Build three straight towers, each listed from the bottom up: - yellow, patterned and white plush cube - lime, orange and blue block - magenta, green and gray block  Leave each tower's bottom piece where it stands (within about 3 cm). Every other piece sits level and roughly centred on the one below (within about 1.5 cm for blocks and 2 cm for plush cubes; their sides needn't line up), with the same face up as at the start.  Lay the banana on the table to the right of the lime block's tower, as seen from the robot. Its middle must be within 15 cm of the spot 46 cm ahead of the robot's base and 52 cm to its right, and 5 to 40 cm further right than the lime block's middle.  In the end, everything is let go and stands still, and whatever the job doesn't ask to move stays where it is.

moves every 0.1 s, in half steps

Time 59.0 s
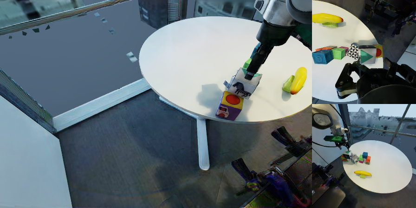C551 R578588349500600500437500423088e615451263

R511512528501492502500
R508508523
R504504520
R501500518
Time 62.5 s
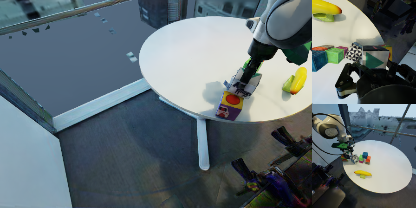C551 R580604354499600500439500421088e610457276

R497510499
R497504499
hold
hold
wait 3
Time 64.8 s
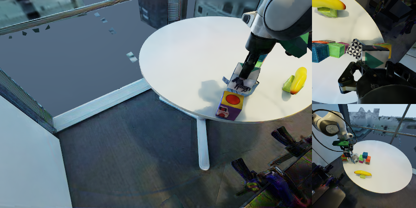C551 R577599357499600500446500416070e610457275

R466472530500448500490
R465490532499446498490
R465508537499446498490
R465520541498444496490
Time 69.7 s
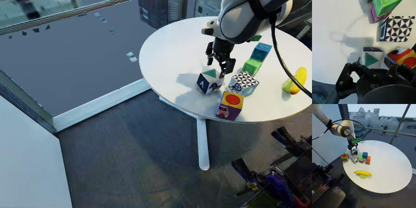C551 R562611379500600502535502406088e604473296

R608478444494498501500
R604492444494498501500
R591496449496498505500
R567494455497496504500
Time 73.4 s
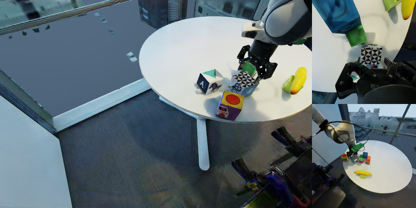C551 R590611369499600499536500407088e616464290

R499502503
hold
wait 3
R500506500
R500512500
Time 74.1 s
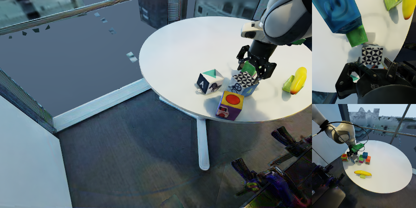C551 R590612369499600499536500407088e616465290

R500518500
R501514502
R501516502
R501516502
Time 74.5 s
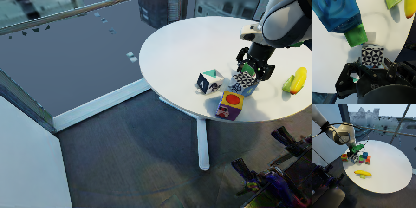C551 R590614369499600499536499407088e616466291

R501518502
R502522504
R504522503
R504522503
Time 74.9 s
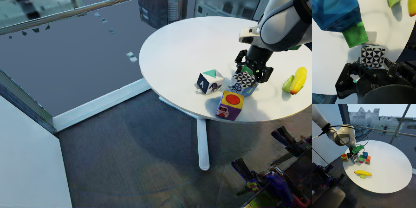C551 R589616369498600499536500407088e615467293

R504522503
R505522504
R506522503
R506522503
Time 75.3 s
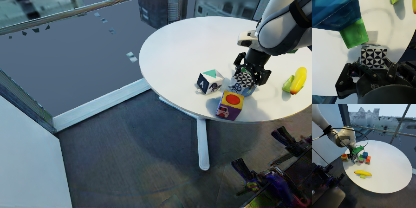C551 R589619368498600499536500407088e615468295

R507522505
R507522505
R509522504
R509516504
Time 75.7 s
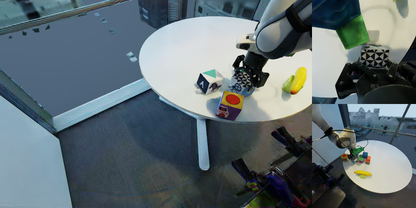C551 R589622368497600499535500406088e615470297

R509510504
R509504504
R509500504
R508500502
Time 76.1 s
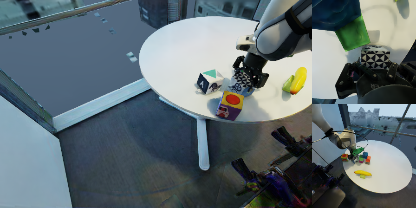C551 R590623369498600499536500407088e615471297

R504500503
hold
hold
hold
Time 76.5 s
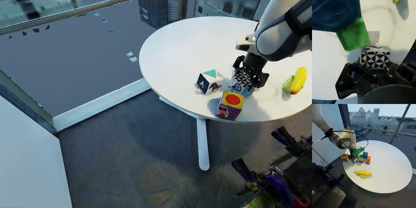C551 R590623369499600499536500407088e614471297

hold
hold
hold
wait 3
R499500498500500500460
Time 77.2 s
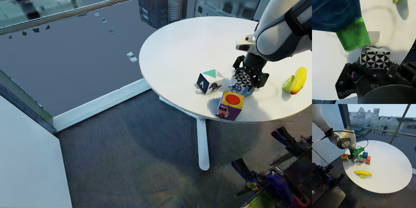C551 R590623369499600499536500407088e614471297

R499500498500500500460
R499500498500500500460
R499500498500500500460
R501500497500500500460
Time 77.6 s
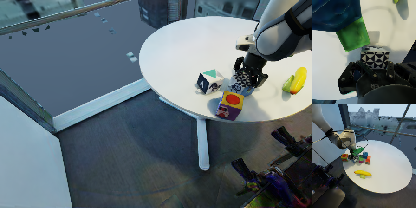C551 R590623369499600499536500407072e614471297

R501500497500500500460
R501488497500500500460
R501476497
R501452497
R501428497
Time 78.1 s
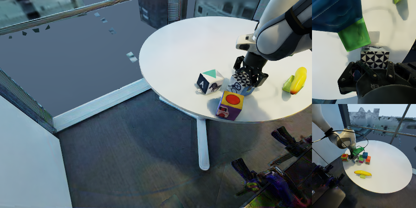C551 R590622370499600500536500407072e615470296

R499390494
R499358485
R485364460
R474380439
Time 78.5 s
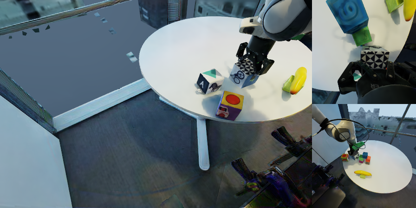C551 R588606372500600502536501407072e615463288

R461418414
R452448399
R447470392
R444480392
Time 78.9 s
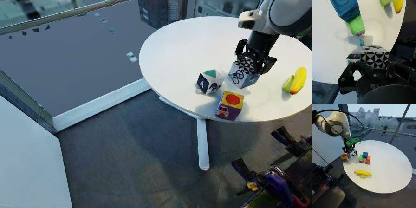C551 R582600363500600501536501407072e615458280

R447486397
R452488407
R466488428
R472494440
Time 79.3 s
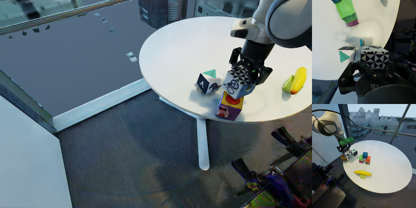C551 R573600350500600499537499407072e613456274

R479498452
R482502458
R484502461
R486500466
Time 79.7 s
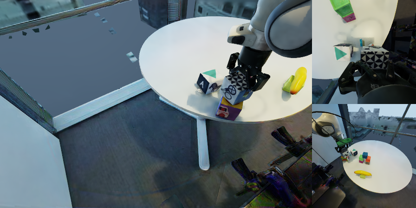C551 R570602345500600499536499407072e612456273

R490498473
R494500480
R497504486
R499508489
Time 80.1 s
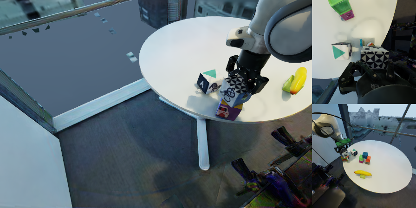C551 R569603344500600499536499407072e612456273

R499512489
R500510491
R500508491
R499504494
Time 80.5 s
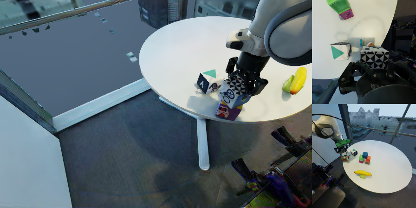C551 R568604343499600499535499407072e611456274

R499502494
R499500494
R499500494
R502500495
R502500495
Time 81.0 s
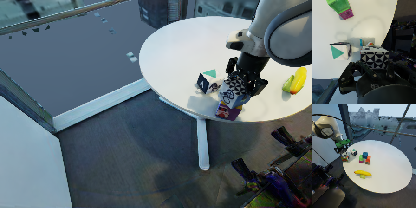C551 R568604343499600499535500406072e611456274

R500500496
R500498496
hold
hold
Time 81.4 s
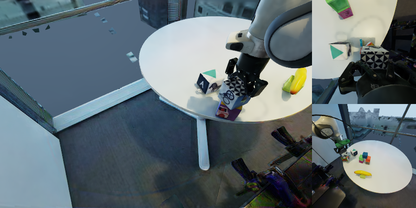C551 R568605342499600499535500406072e611456274

hold
R503498501
R503498501
R503498501
R503498501
R503498501
R503498501
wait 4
R500498500499500498516
R500498500499500498516
R500498500499500498516
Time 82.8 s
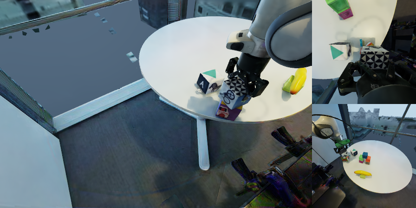C551 R568604342499600500535500407082e611456274

R500498500500500500511
R500488500
R500480500
R499462498
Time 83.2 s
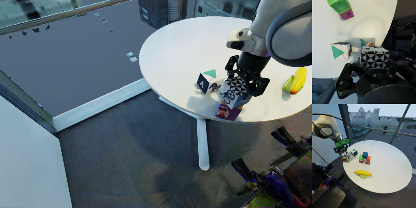C551 R568603343499600500536501407088e612455272

R501450497
R498426505
R493410517
R483428543
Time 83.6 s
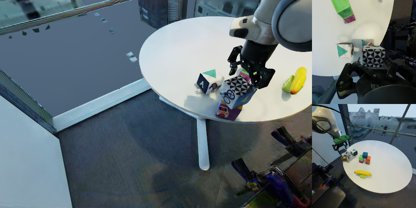C551 R568594344500600501534501406088e613453267

R472454567
R467492582495498503500
R465522591492498502500
R465546599491498500500
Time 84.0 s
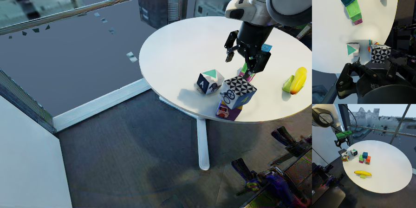C551 R565588354500600503534503406088e613454269

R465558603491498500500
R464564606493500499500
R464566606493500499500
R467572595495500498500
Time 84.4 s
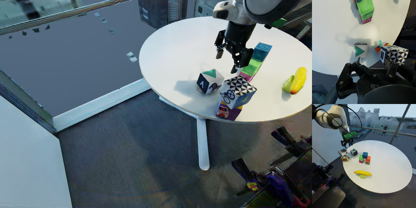C551 R561594367499600502534502406088e610460282

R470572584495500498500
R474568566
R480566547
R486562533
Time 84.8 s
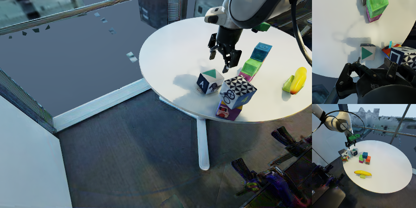C551 R559600374499600501534501406088e608466290

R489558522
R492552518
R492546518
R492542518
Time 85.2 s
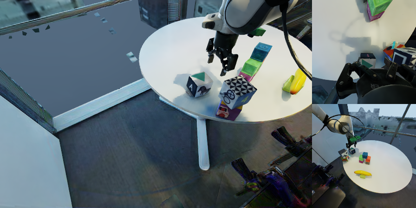C551 R558605375499600499534499406088e607470294

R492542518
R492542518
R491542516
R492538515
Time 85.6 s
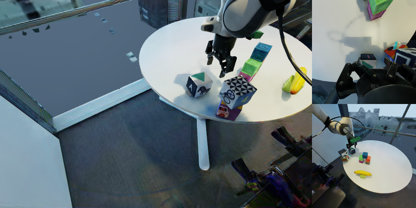C551 R558608376499600499534499406088e607471296

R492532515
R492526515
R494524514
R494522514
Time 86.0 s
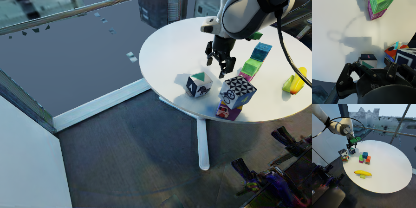C551 R558609376499600499534499406088e606472296

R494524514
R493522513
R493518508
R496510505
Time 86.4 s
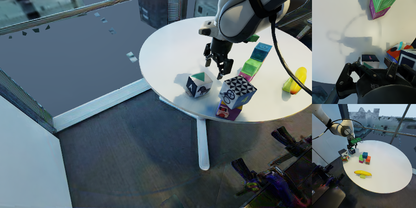C551 R557611377500600499534499406088e605474298

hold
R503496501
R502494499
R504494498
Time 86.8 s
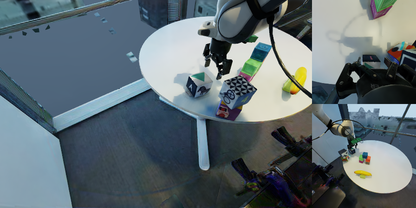C551 R557612378500600500534500406088e605474298

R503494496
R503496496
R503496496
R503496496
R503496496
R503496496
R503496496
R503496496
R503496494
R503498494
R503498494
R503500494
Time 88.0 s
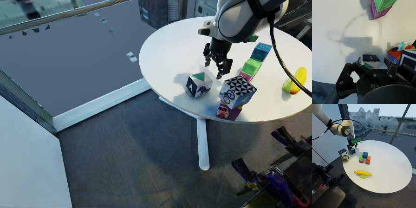C551 R557612378500600500534500406088e605474298

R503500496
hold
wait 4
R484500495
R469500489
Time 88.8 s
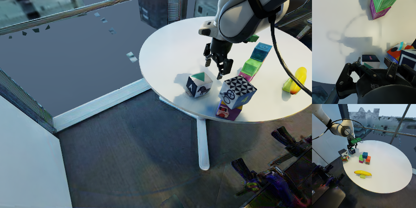C551 R557612378500600500534500406088e605474298

R453500484
R448500483
R447500486
R454502491
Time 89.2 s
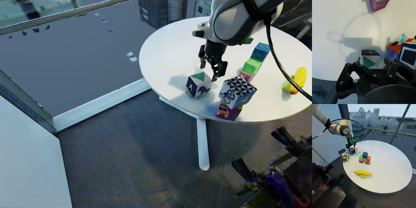C551 R550611374499600499535500406088e603474297

R464502497
R471502502
R475502504
R475504504
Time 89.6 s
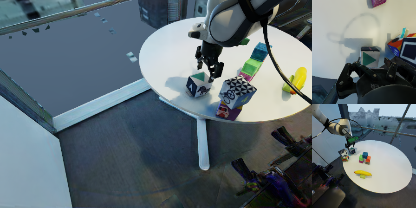C551 R547611373499600500535500406088e601474296

R472504504
R470506503
R472506504
R479508507
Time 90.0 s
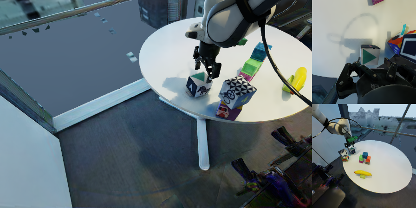C551 R544610372499600500535500406088e601474296

R484508509
R488508511
R490510510
R490510510
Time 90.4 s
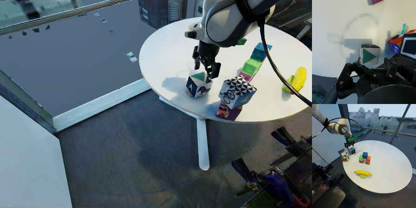C551 R544610372499600500534500406088e600474296

R489510508
R490510507
R494510506
R498506505
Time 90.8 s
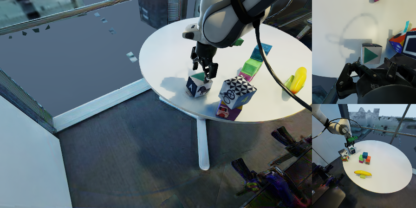C551 R542612373500600499534499406088e599475297

R502502504
R504498503
R504496500
R504496498
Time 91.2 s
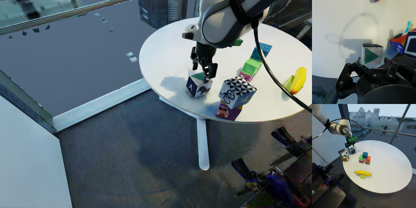C551 R542612373500600499534500406088e599476297

R503496496
R503496496
R503496496
R504496498
R504496498
R503496496
R501496497
R501496497
R501496497
R503498496
R503500496
R503500496
R503500496
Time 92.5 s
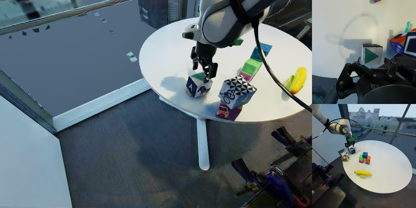C551 R542612373500600499534499406088e599476297

hold
hold
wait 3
R501506502
R503512501
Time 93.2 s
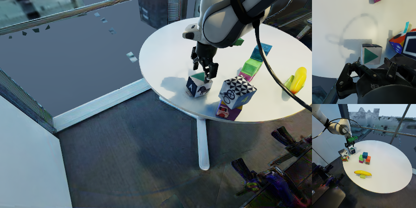C551 R543612373500600499534499406088e599475297

R505518502500502500500
R504518503
R500522504
R495524507
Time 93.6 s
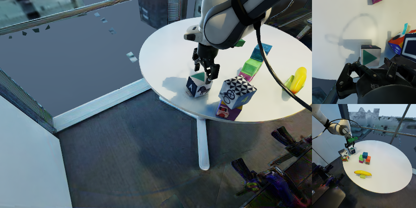C551 R544613372501600499534498406088e599476297

R492528507
R490534507
R490538510
R488540511
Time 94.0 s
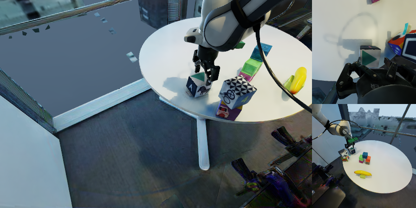C551 R545615371501600498534497406088e599476298

R489540513
R487538514
R487538514
R485538515
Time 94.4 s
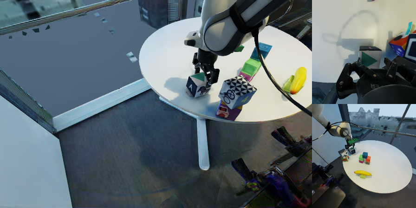C551 R545618371501600498534498406088e599478299

R485538515
R485540515
R487540514
R487538514
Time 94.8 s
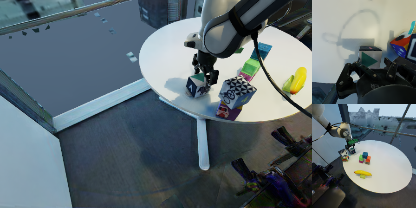C551 R545619371501600499534498406088e598478299

R487536514
R486536512
R486536512
R486536512
R486536512
R490534510
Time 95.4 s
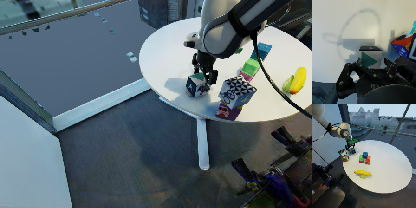C551 R544619372501600500534499406088e598479299

R490534507
R491534505
R491534505
R493534504
R493518504
R493504504
R491476509
R489450513498504501500
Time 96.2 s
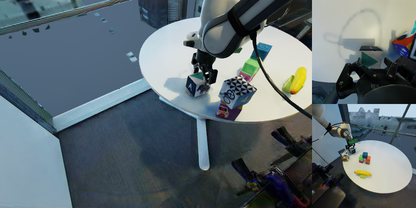C551 R544618373500600500534500406088e598479299

R491448512
R490452507
R491466500
R491480496
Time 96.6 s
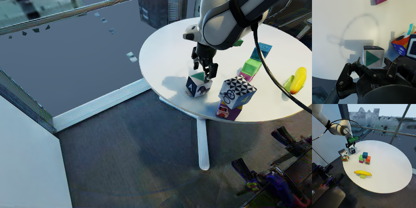C551 R544613375501600501533501406088e599477298

R493488495
R493492495
R493492495
R493490495
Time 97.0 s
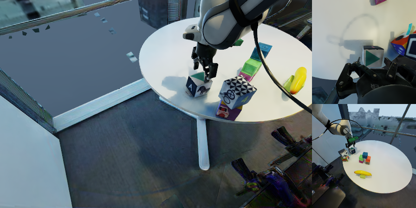C551 R544613375501600500533500406088e599477298

R493492495
R495492498
R498494501
R500498500
